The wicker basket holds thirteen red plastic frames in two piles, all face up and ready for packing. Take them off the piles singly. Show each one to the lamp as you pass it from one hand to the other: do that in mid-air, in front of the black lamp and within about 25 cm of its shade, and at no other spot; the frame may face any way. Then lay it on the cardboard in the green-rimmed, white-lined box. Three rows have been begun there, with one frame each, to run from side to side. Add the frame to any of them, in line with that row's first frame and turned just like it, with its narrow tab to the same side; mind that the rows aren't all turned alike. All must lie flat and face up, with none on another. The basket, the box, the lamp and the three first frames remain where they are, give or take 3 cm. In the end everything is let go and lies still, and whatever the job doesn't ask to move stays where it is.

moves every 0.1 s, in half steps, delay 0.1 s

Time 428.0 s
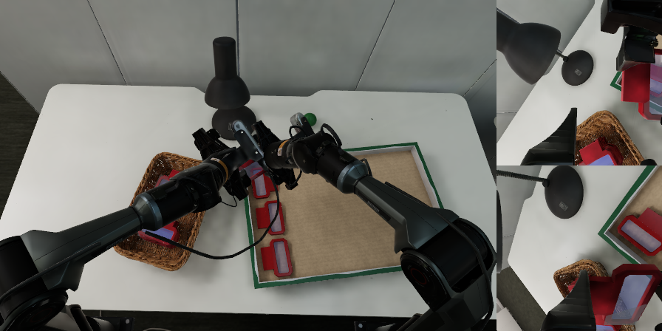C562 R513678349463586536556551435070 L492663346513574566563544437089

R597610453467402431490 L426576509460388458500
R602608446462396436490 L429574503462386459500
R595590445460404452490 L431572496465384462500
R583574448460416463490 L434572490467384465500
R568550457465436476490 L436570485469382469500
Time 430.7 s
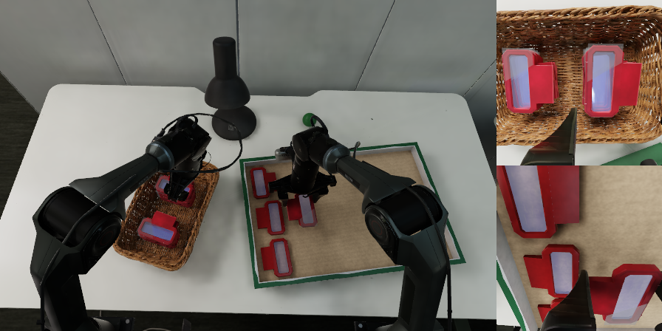C562 R539706334503598481599499511070 L465693341479598504530502595089

R507548501 L506562500501504513500
R499542499 L507542501503504508500
R492532497 L506520503504504504500
R492518497 L504506504
R496510496 L504502504
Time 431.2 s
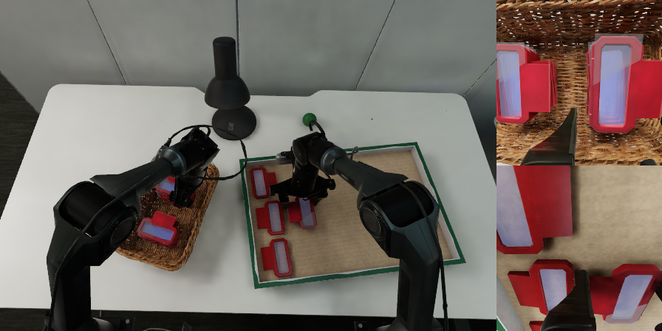C562 R541713334503598480599499510070 L465702341474597502530506595089

R496506496 L504500504
R496506496 L504500504
R496506496 L503500503503504500473
R496506496 L503500503503502500473
R496504496 L501500501501500499485
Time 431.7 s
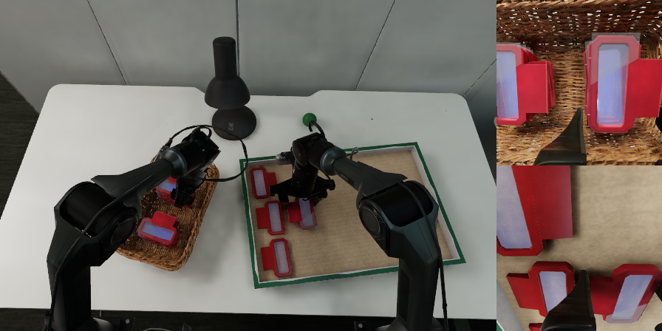C562 R540713334503598480599499510070 L465702341474596504531504595070

R497502497 L501498501501500499492
R497502497 L500498500500500500492
R497500497 L500498500500500500492
R497500497499500501514 L500482500496500490490
R497500500499500501507 L501466499493498482490
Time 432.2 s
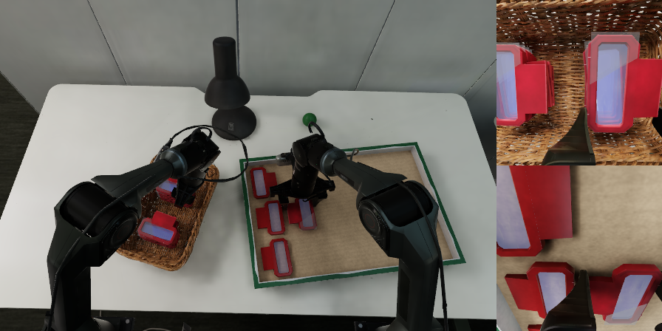C562 R541714334503598480599499510072 L465702341474596505532504595070

R497482500501500501500 L503440503491518475490
R499466501504500501500 L506422506494536472490
R496432504510504501500 L510432513501568490490
R493404504516508504500 L514450517511592508490
R468384518525536517513 L518464521517606523490
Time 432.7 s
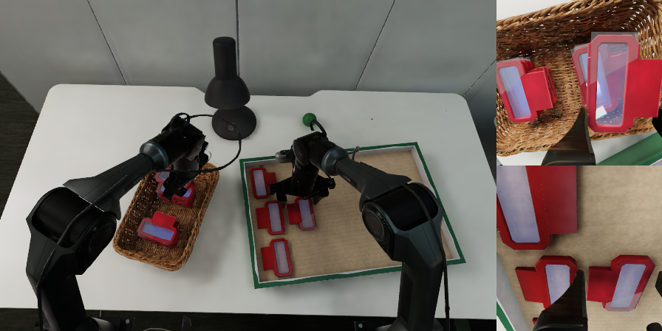C562 R539708335501599484599501510077 L466692342487599506553502585070

R442378533534564528513 L524466524521614530490
R422374544535586544508 L531464525523614534490
R410374548534596557500 L537462525523614537490
R412376545528598565500 L542458523523612540490
R418380543523596571500 L547456521523612540490
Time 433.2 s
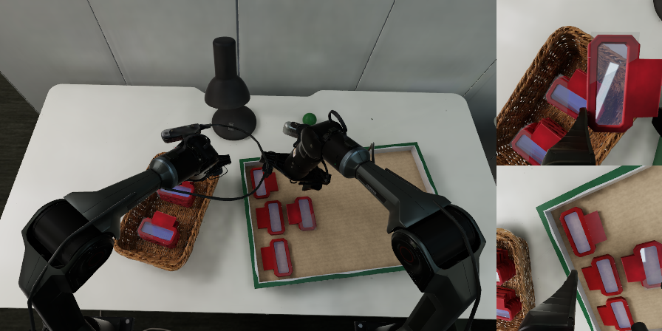C562 R526685341477597510591525467089 L471686345481593531596511525070

R435394537516584569500 L554452517523610542490
R448408533511574565500 L559450514523610545490
R466430526509554551500 L565450508526608548490
R477446520506540540500 L568450503526608548490
R489464511504524524500 L565452497526596545490
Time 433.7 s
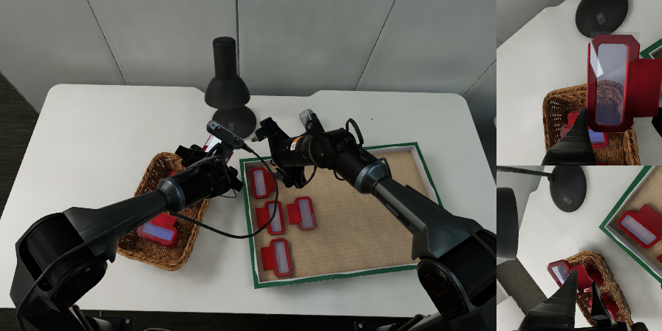C562 R514669347454581538547558433089 L482679348489582555580541455070

R496476507504512513500 L561456496524586541490
R499482504503506506500 L547464496520562531490
R500484503 L534472497514544523490
R500484503 L518480499509524511490
R501484504 L510484501504512504490
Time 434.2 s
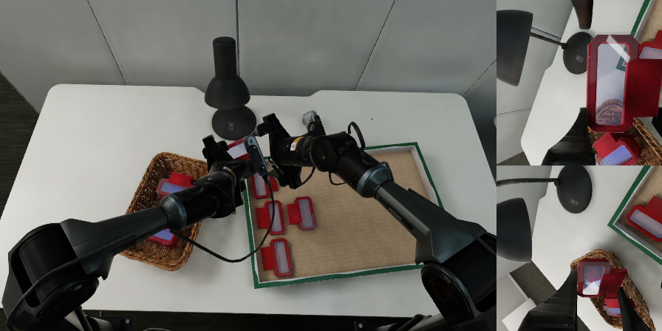C562 R513667348452577541538561430089 L492673347501574567538562432070

R501486504 L504488501
R501490504 L504490501
R501494504 L503490503
R500496503 L504490501
R500496503 L504490501
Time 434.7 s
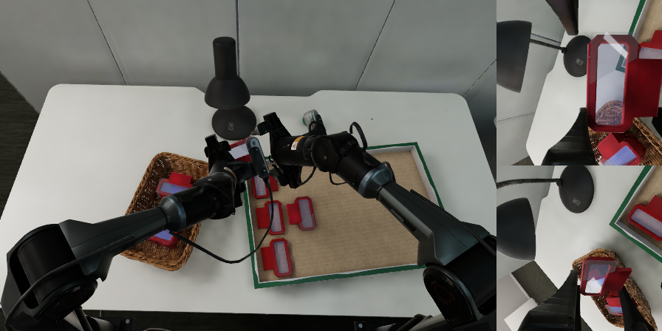C562 R513666348451577542537561430089 L493672347502573568535563431070

R500496503 L503492503
L501494501
L501496501
L501496501
hold
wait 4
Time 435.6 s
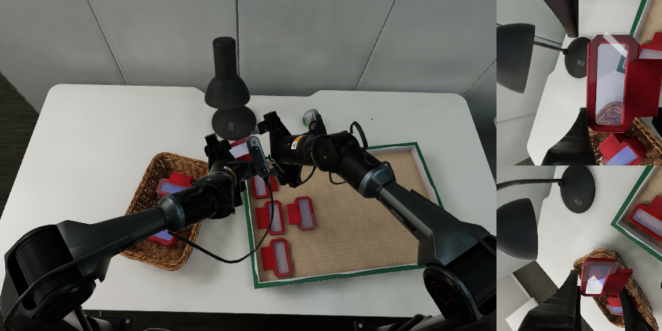C562 R513665348451576542536562430089 L493672347502573568535563431070

hold
R484514507
R467526513499500501500
R453538516500498503500
R449548514
R465538507
R479524501
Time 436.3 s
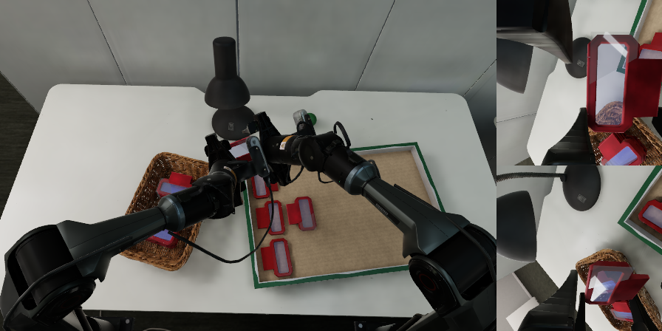C562 R507669351450575543536563431089 L493671347502573568535563431070

R490512499
R493508499
R493510499
R494510497
R496510499496500501473
R499506499497500500473
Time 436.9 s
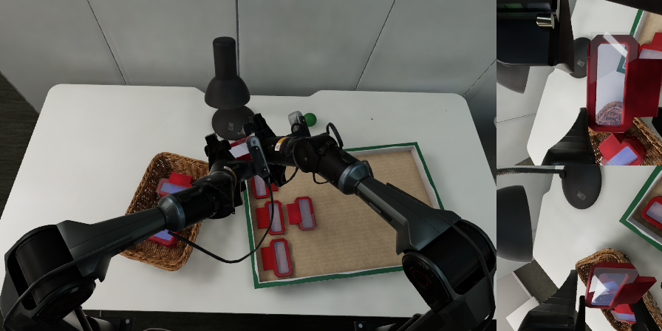C562 R505671351450576543536563431079 L493671347502573568535563431070

R499504499497500500484
R500502500499500501493
R500500500499500501493
R500500500500500500493
L501500499500500500521
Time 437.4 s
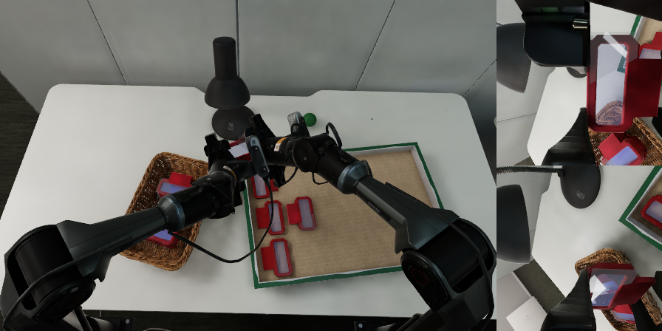C562 R505671351450576542536563431070 L493671347502573568535564431070

L501500499500500500521
L501488487500500500514
L501476476
R506504503500492492490 L470486476490500513500
R511510506503482483490 L438504480479500527500
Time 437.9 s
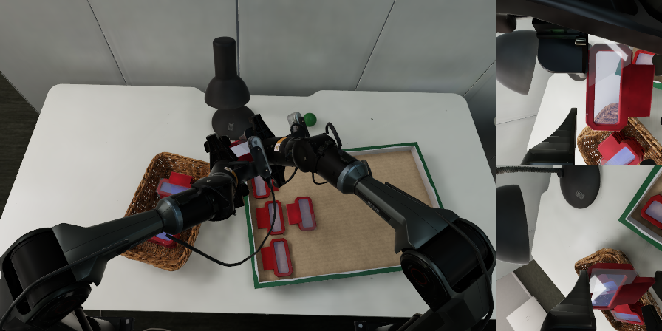C562 R505671351450576542536562431070 L494668345505572569534563431089

R527524513506464466490 L394546496458504543500
R542540517508448449490 L367578509442508550500
R569560524508430432490 L361594509429520545500
R589574527506420424490 L370604497421528537500
R609586524498410419490 L390596486421538517500
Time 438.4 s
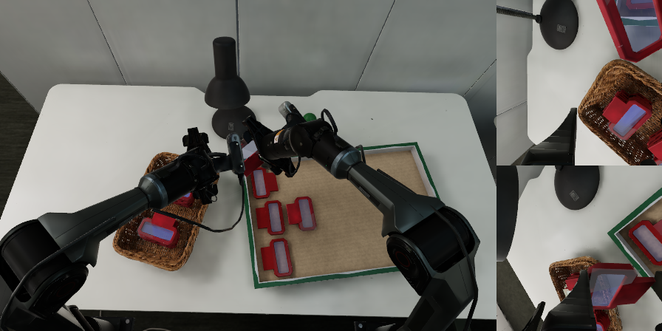C562 R512679355462588529575547454070 L472679347488591541512542410089

R620590521493408419490 L405586479421544500500
R616582514487416431490 L425570482432550480500
R605572508484426442490 L438560483439552465500
R586554504486442458490 L455544489456550456500
R572540501487454467490 L467530493467546453500
